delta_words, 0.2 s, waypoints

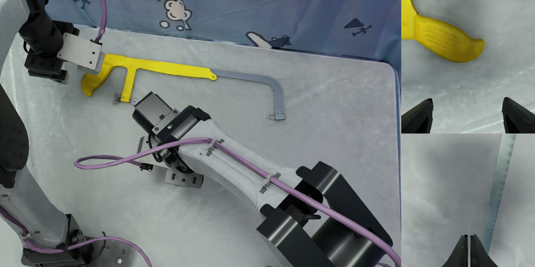R -24 755 152, -1 100 1, 18 -1 98, 2. L -276 701 351, 1 100 -1, -17 -1 -99, 57. Camera 800, 0 96 28, 100 0 0

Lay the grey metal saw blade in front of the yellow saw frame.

R right 50 up 1 away 3 cw 3 open 30 L right 0 open 1
